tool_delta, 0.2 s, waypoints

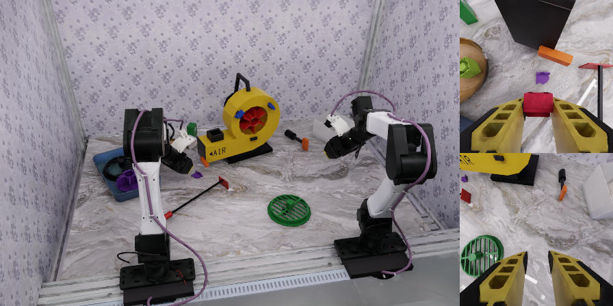R 337 793 1106, -36 79 49, 81 1 59, 28. L -159 879 1135, 39 81 44, 75 -1 -66, 31. Camera 941, 0 58 81, 100 0 0

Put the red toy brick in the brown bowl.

R500500500500500500499 L509504473499501500494
